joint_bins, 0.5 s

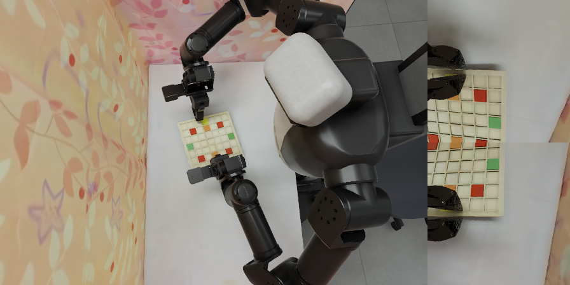R joints -24 -54 40 -110 -117 60 -54, 328 -179 56, 11 23 -97, 24 -95 -20, 10. L joints -27 41 -69 -123 116 4 79, 281 30 55, 20 -16 -97, 18 -96 20, 9. Camera 296 221 1175, -2 -25 -97, -100 10 0

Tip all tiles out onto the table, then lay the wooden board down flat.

157 106 109 90 158 100 151 10 119 128 109 114 97 114 138 11
